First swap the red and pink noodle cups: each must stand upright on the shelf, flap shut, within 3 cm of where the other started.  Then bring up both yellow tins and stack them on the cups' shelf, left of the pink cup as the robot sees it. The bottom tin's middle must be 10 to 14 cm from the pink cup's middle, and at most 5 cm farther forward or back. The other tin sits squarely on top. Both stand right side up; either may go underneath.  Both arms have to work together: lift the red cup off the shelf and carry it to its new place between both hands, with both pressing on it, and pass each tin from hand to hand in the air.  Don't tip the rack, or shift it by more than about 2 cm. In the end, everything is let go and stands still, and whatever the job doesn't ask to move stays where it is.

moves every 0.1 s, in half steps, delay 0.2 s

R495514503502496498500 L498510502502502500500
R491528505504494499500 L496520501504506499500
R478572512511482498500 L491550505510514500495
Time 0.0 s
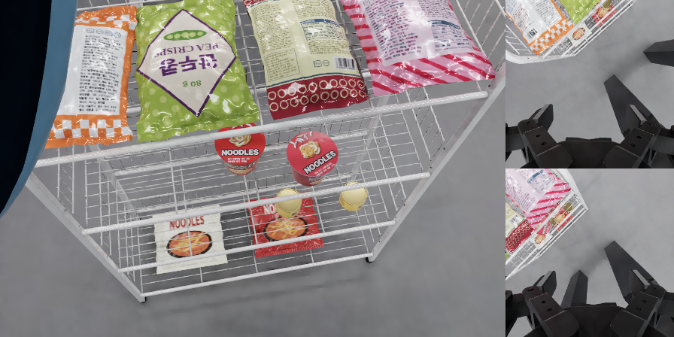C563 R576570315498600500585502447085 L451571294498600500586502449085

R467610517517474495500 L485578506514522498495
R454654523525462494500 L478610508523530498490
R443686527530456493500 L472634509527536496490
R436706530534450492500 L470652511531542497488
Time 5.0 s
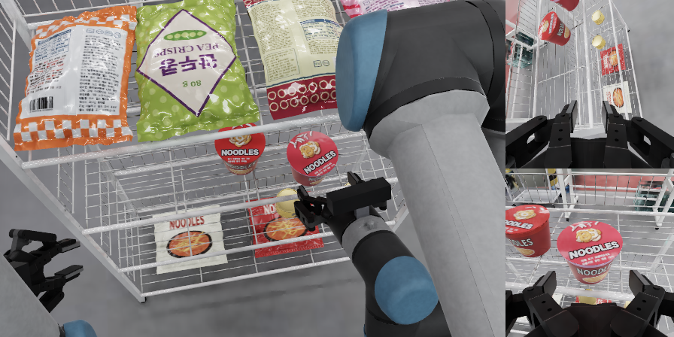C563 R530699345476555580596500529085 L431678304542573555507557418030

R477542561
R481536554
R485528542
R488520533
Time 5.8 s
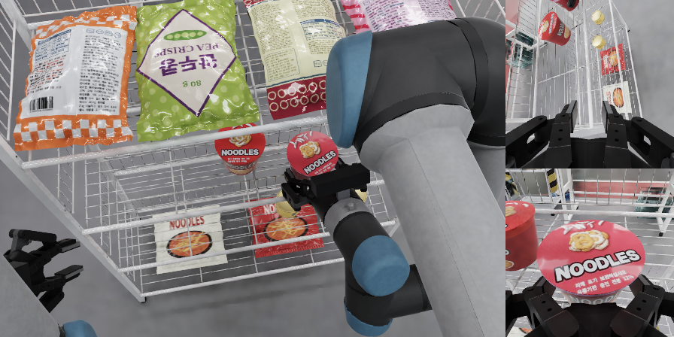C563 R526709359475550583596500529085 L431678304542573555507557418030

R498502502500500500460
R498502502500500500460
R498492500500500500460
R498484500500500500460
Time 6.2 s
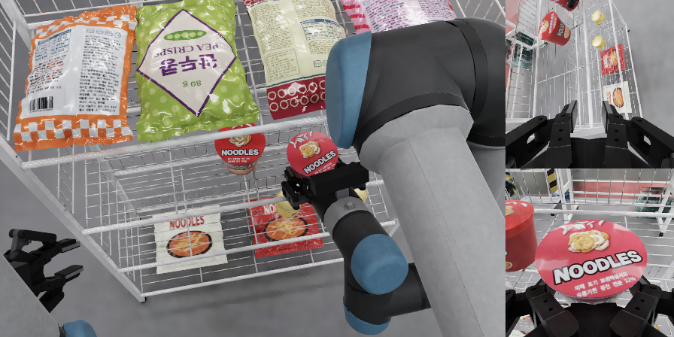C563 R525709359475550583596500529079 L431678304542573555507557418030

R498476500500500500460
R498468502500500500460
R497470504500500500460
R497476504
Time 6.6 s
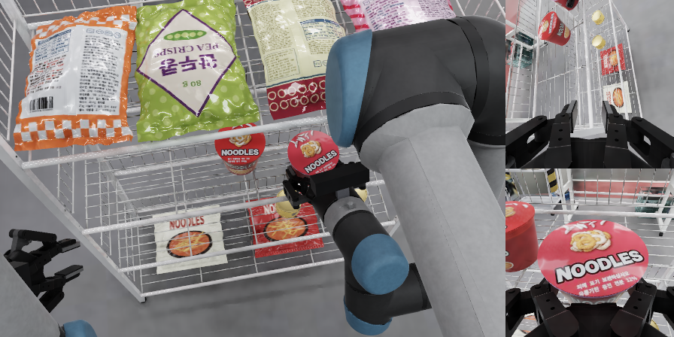C563 R526708359475550583596500529074 L431678304542573554507557418030

R497484504
R497490504
R497492504
R497494504
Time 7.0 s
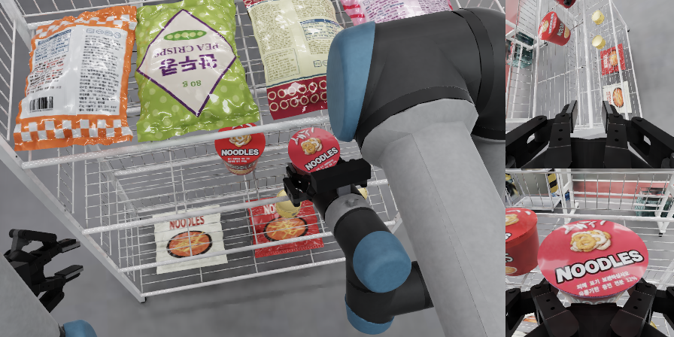C563 R526706359475551583596500529074 L431678304542573554507557418030

R497496504
R498498502
hold
hold
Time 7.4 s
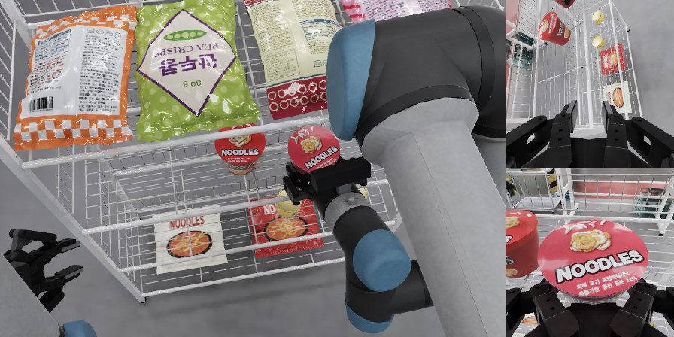C563 R525705359475550583596500529074 L431678304542573554507557418030

R492498488500496500490
R488496478500494500490
R469490446500486500490
R452486415500480500490
R423484394500476500490
R398486381500476500490
R368490394500482500490
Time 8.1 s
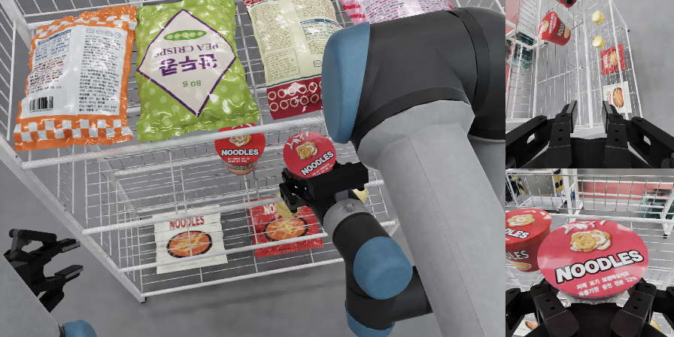C563 R522704354471550582594500533074 L431678304542573554507557418030

R345494409500488500490
R325498430
R310498446500498500490
R310500470502504500490
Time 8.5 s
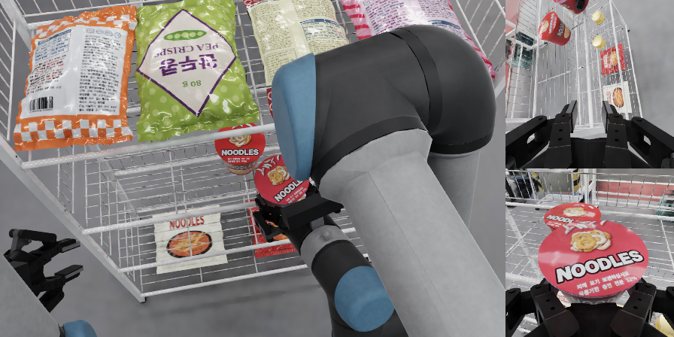C563 R508702341465551579591500541074 L431678304542573555507557418030

R313500491502506500490
R329502530502512500490
R344504561502514500490
R362506598500518500490
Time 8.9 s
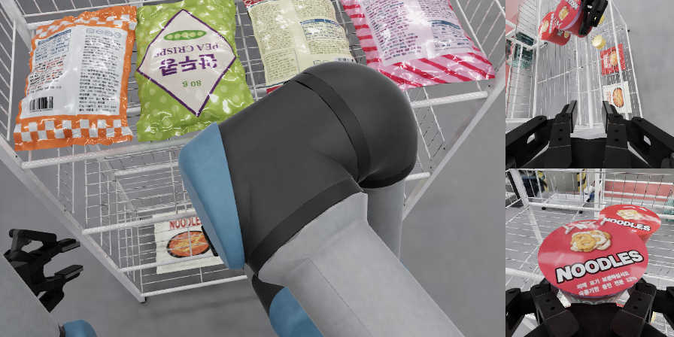C563 R486703337465551579592500540074 L431678304542573555507557418030

R376508623500520502490
R385510643500522502490
R391510652502524502490
R411514631502520500490
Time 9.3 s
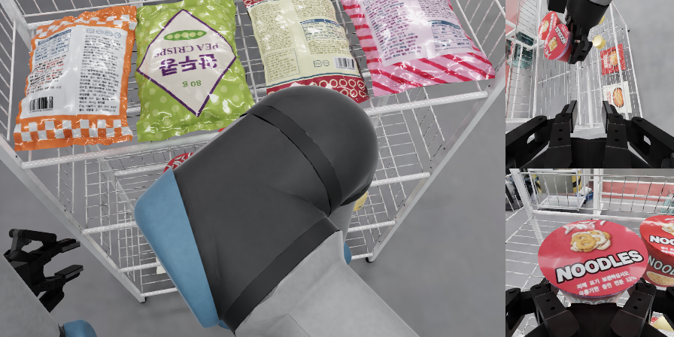C563 R469704347471551581594500534074 L431678304542573555507557418030

R429522606500516500490
R454528569500510500490
R473532540500506500490
R486530520
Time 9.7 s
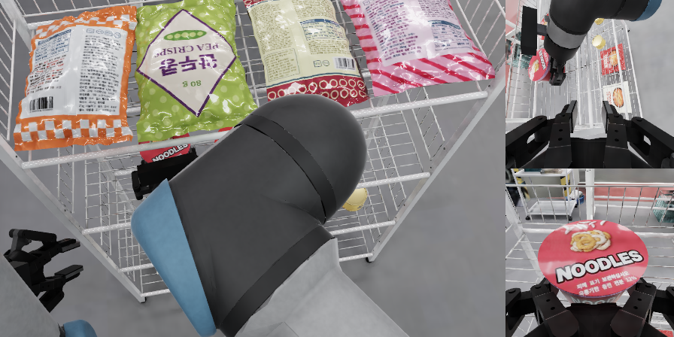C563 R457705363478550584597500526074 L431678304542573555507557418030

R494526509
R497520504
R500516500
R500512500500500500514
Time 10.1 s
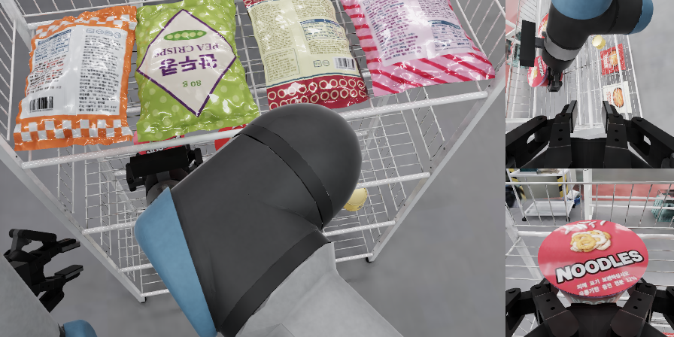C563 R455708367479550584597500524074 L431678304542573555507557418030

R500510498500500500511
R500508498500500500511
R502508498498500500511
R502508498498500500511
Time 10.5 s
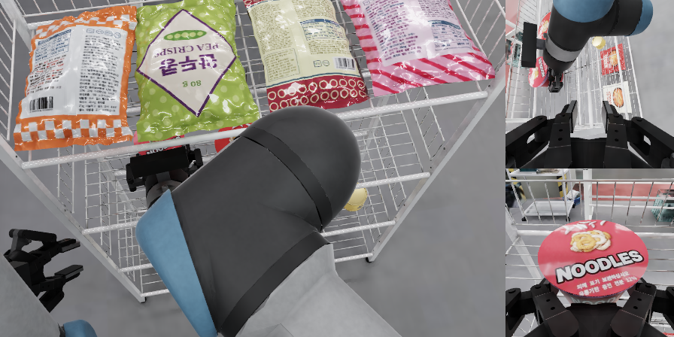C563 R455709367479550584597500524074 L431678304542573555507557418030

R502508498
R502506498
R502506498
R502506498
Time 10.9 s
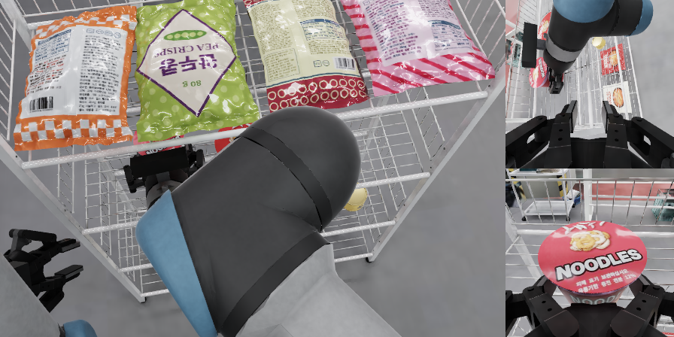C563 R455709367479550584597500524085 L431678304542573555507557418030

R502504498
R502504498
R502504498
R502504500
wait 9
R502492490
R505486481
R513468449
R517450422
R524430393502498498500
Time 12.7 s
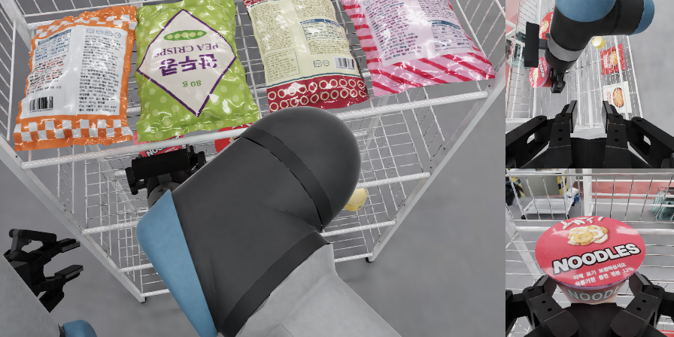C563 R455710367479551584597500524085 L431678304542573555507557418030

R532416373
R560420384507482485493 L509504508
R588430401509466473493 L518508515500498500500
R622446429513444458483 L544522538502494500500
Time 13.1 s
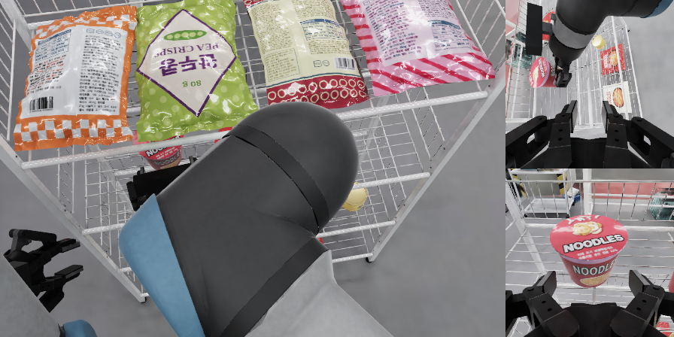C563 R458705357480551584597499524085 L431678304542573555507557418030

R646460452516428444483 L568534556502490500500
R662468469519418436477 L600550580504488501500
R670474480520412430480 L623560598506484501500
R663478495520410430476 L639566613508484501500
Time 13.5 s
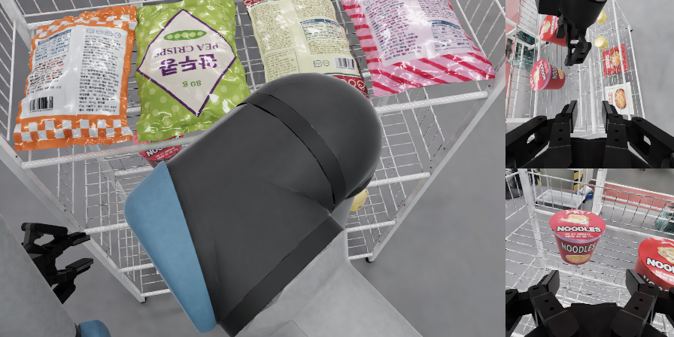C563 R472698345471552581589483542076 L435680308540573556509558419030

R655482510520410430481 L646568620508482501500
R637486531520412430467 L645564626508482501500
R623492551522412433472 L641558627508482501500
R605496564521416437477 L632550630508484501500
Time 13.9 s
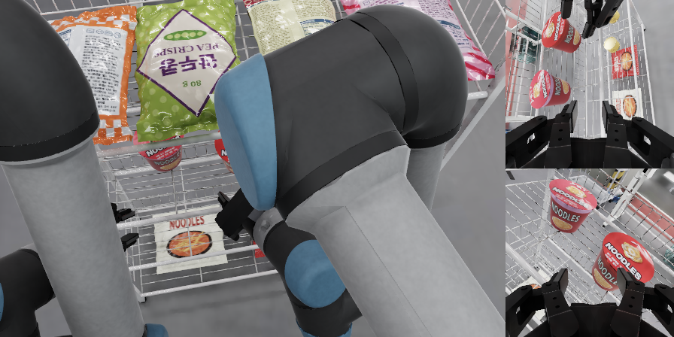C563 R492697345459557571559457568056 L450687321536571560513560421030

R591498572518422440481 L622544630508486501500
R571498563514436452489 L607536622506488501500
R554498552513450462500 L594532613506488501500
R534496536508468475500 L572524589504490501500
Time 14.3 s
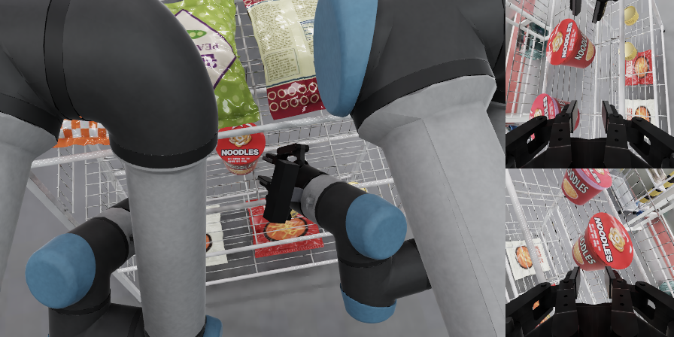C563 R506698351453564560518440578031 L466693337531569565518563424030

R521496522505480485500 L555520568502492500500
R510494512503490492500 L535514543
R503494507503496496500 L520512524
R501494504 L510508512
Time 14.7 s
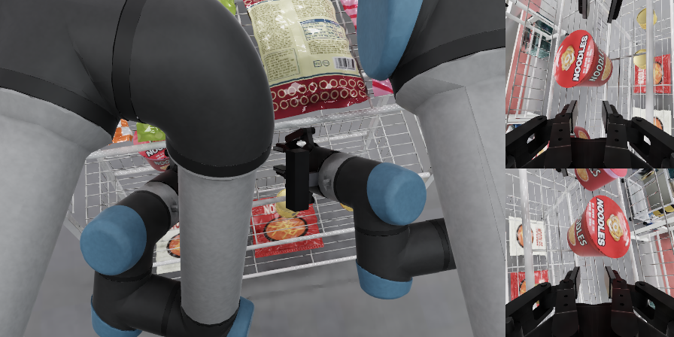C563 R511698356452568555498437577030 L476696349528568568521564426030

R499494504 L503506505
R499494504 L502506500
R500494502 L500504498
R500494502 L500504498
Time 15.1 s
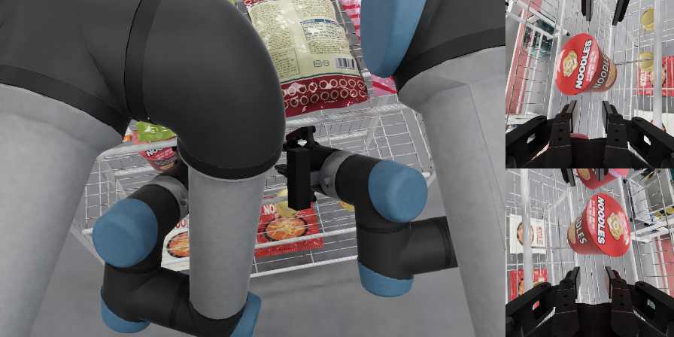C563 R511698357452569554496436577030 L478696352528568568522564427030

R500494502 L498504498
R500494502 L498504498
R500494502 L498504498
R500494502 L498504498
R500494502 L498504498
R500496502 L498504498
L498504498
L498504498
hold
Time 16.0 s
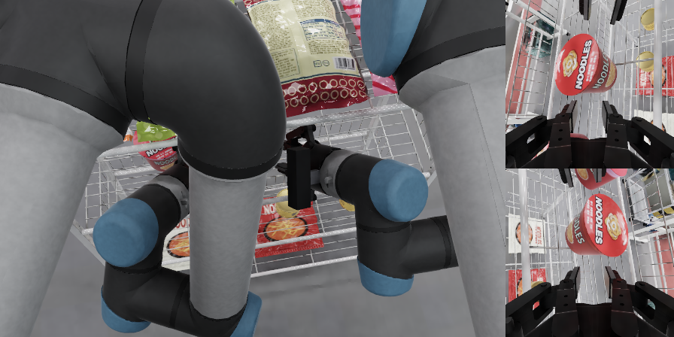C563 R511697357452568555496436577030 L478697352528568568522564427030

hold
hold
hold
hold
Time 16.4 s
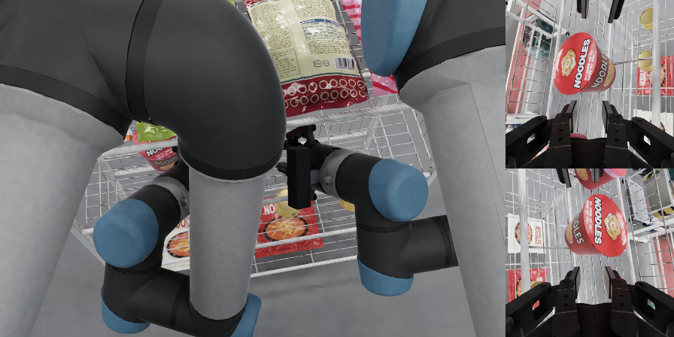C563 R511697357452568555496436576030 L478697351528568568522564426030

hold
R497506504 L499504506
R497510508 L500508510
R490522521 L498522524
R487536530 L496534536
R481546539 L496544546
R476554545 L498550550
R474548536 L504544545
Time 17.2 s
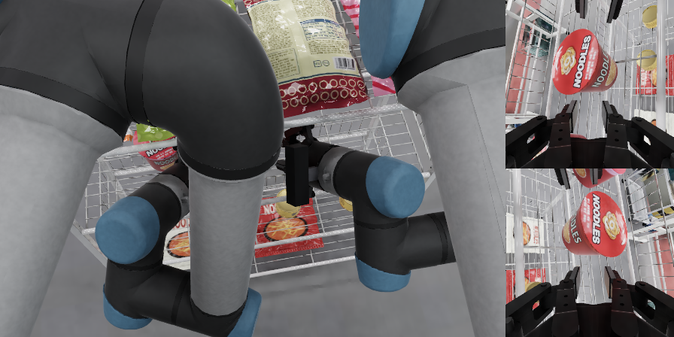C563 R511699359452568555496435576030 L477699354527568568522564426030

R471540528 L512534537
R471530515 L516524527
R472522507 L519516517
R477516502 L518510511
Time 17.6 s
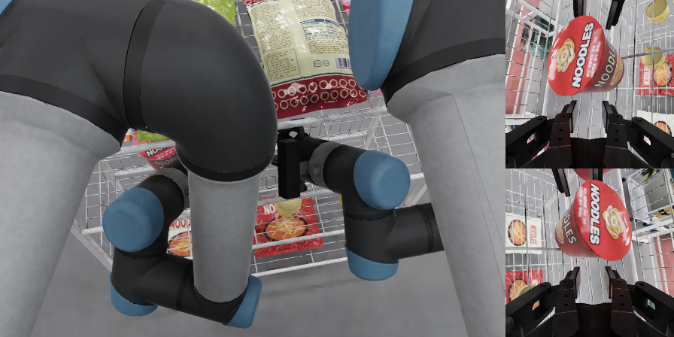C563 R508703364452568555496435576030 L478704359527568568522564426030

R482512499 L517506509
R486504498 L511498504
R492498497 L508492503
R495486495 L506478501
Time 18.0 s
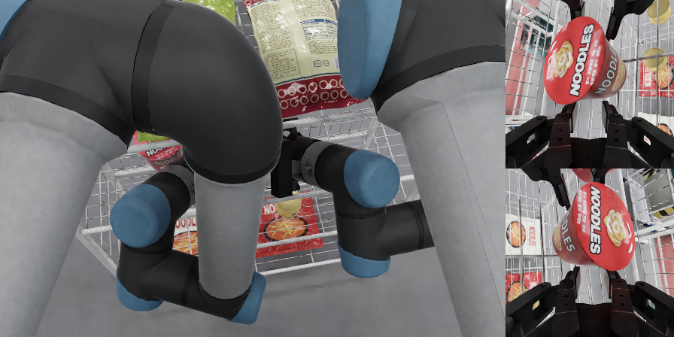C563 R505705365452568555496435576030 L480706361527568568522564426030

R495472495 L506466501
R494468497 L506462501
R496468497 L506464503
R496476499 L506472503
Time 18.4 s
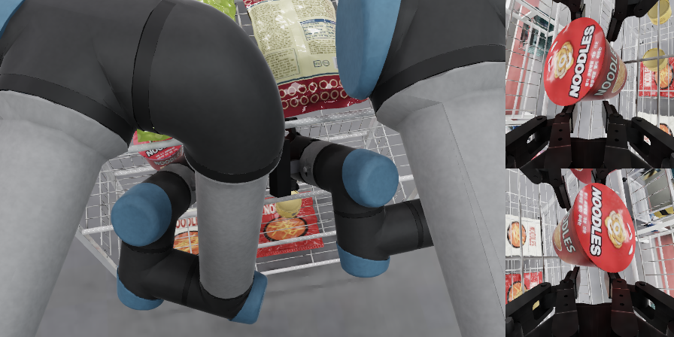C563 R505705365452568555496436576030 L480705361527569568522564426030

R496484499 L506480503
R496490499 L506486503
R496494499 L506490503
R496496499 L506492503
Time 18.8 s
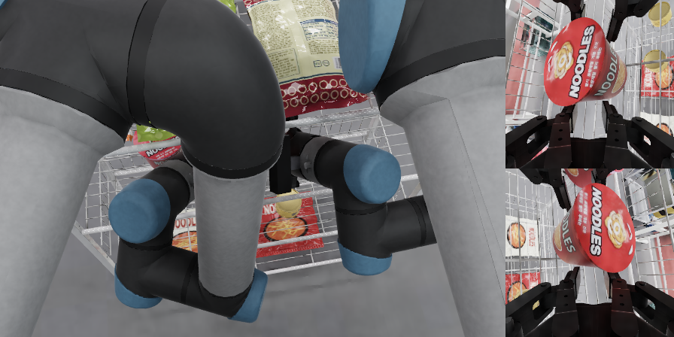C563 R505701365452568555496436577030 L480702361527569568522564426030

R496498497 L506494503
R496500497 L506496503
R496500497 L506496503
R496500497 L506496503
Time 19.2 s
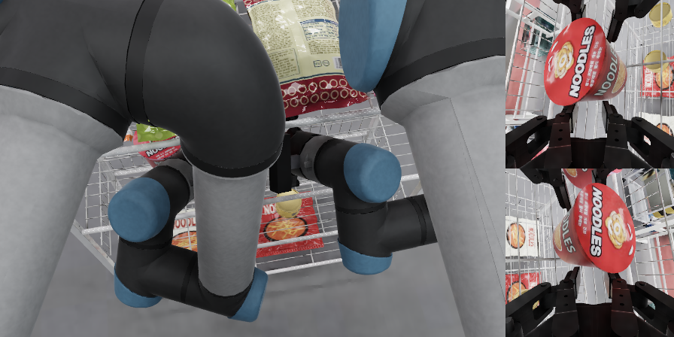C563 R505701365452568555496436576030 L480701361527569568522564426030

R496500497 L506496501
R496500497 L506498501
R496500497 L506498501
R496500497 L506498503
R496500497 L506498503
R496500497 L506498503
R496500497 L506498503
R503498496 L512496500
R511498494 L520496499
R532496489 L543494495
R553494487 L564492493
R580494483 L591492487
R601494479 L612492483
R616496475 L629494479
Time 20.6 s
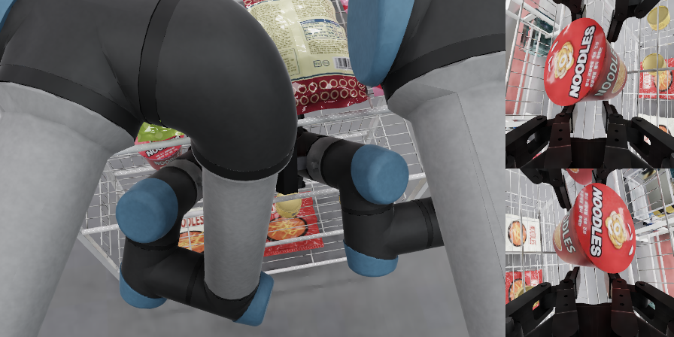C563 R508701364452568555496436577030 L483701360527569567522564426030

R624500472 L638496477
R627506471 L640502475
R627514469 L640510475
R602522473 L613518479
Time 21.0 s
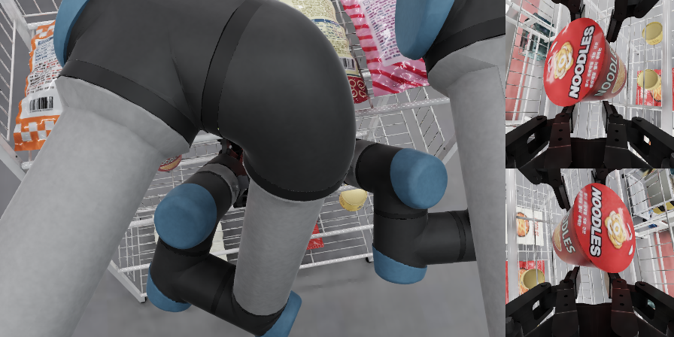C563 R522700362452568555496436577030 L497700358527569568522564426030

R577528477 L588526482
R545530483 L559528488
R524530488 L536530492
R510526490 L521526495
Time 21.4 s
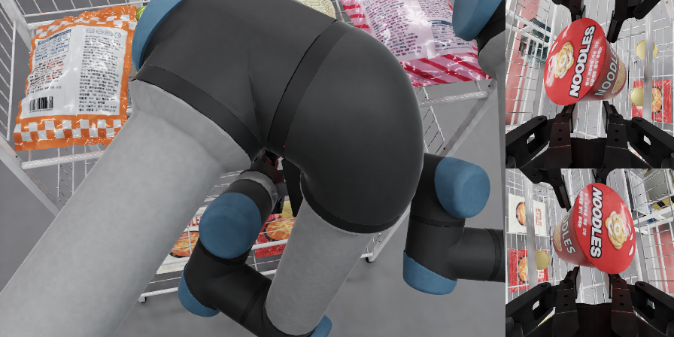C563 R535702360452568555496435576030 L511702355527568568522564427030

R501522492 L514522498
R501516494 L506516499
R503512496 L502510498
R511508498 L492506497
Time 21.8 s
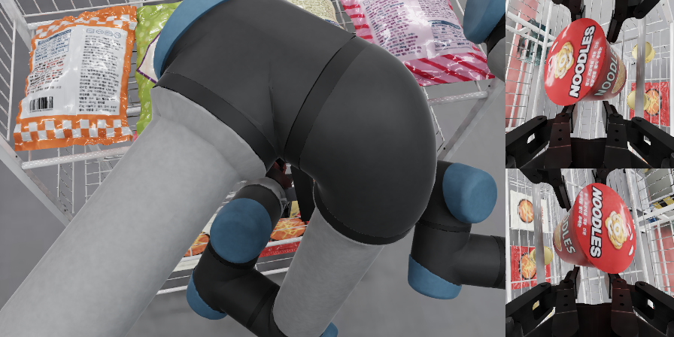C563 R538704359452568555496436576030 L513704355527569568522564426030

R518506499 L485504495
R520506499 L481504495
R520506499 L479504494
R514506498 L483506495
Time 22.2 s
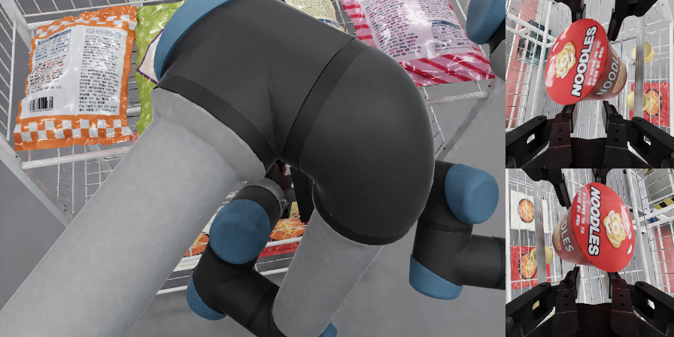C563 R539705359452568555496435576030 L513705355527568568522564426030

R511506498 L487506496
R507506497 L490506496
R505506497 L492506497
R503506496 L494506497
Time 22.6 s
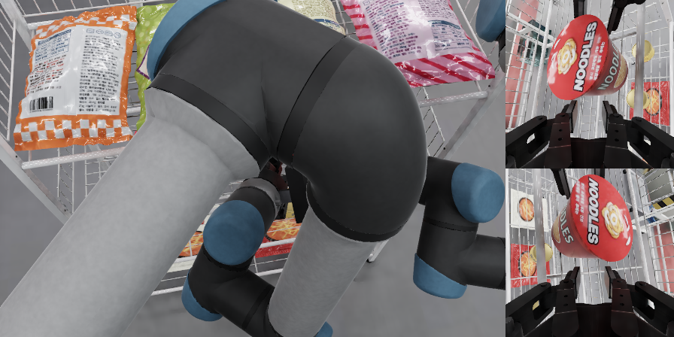C563 R541705360452568555496435576030 L511705354528568568522564427030

R503506496 L494506499
R501506496 L496504499
R501504496
hold
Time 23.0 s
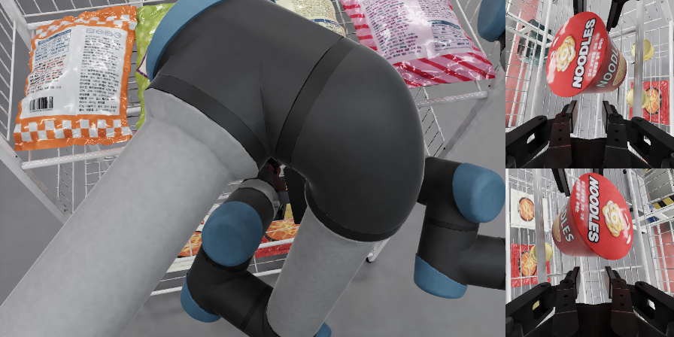C563 R541705359452568555496435576030 L511705354528568568522564426030

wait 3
R503492492 L501494494
R505484485 L500486486
R513464462498500502500 L500468465
R518444442497502504500 L499448447
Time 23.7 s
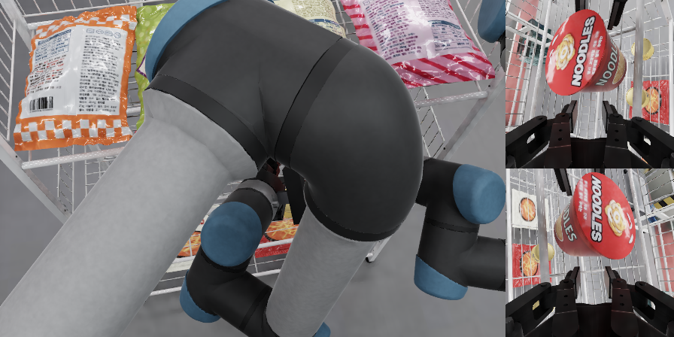C563 R541706359452568555496436577030 L510706354528568568522564426030

R520440420485516518512 L473442445502484486507
R521440402473532530512 L446442446503470472507
R504446395458546544525 L411454461504450454517
R488452392449556552525 L385466472504436442517
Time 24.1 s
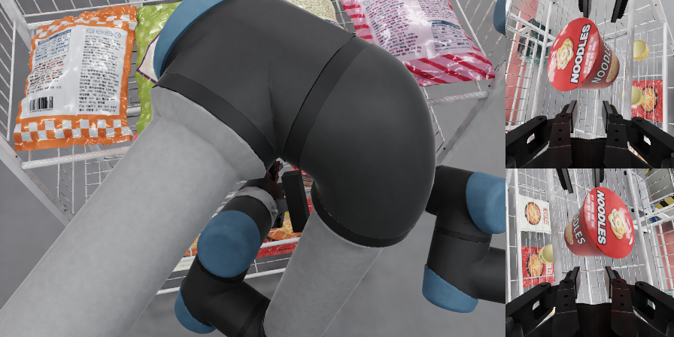C563 R543701352451569554500438579030 L509702349527568568524564427030

R445458404446560556529 L363478481503424434521
R409462416446560554523 L350484485504420430519
R370464431451556551537 L344488486504416426521
R341466445454550547530 L342490487504416426519
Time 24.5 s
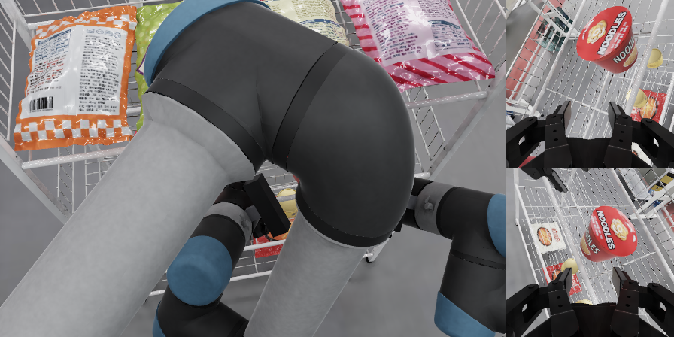C563 R542695339448569551528457586052 L497697345524561575554556437046

R329468453458546544525 L340490487505414424531
R326466462463542540520 L340492487505414424529
R354470473470534531513 L350492489504420430522
R382474480478526525500 L358492488503424434519
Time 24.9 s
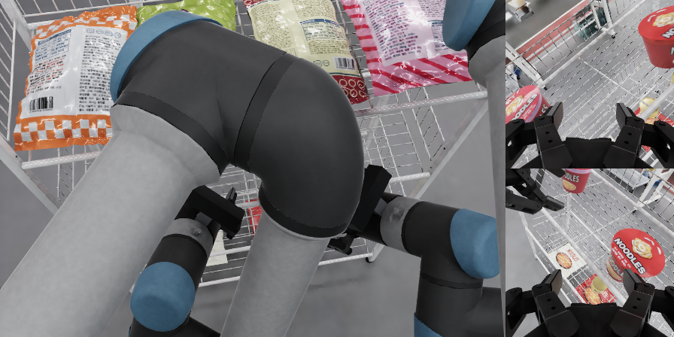C563 R525692332446568549553483583079 L478696344514554583586535463064

R421480489487516518500 L386494491503440448508
R450486496492510511500 L412496493503454460500
R471490501497506506500 L442498494502470474500
R485492504 L466498496501482484500
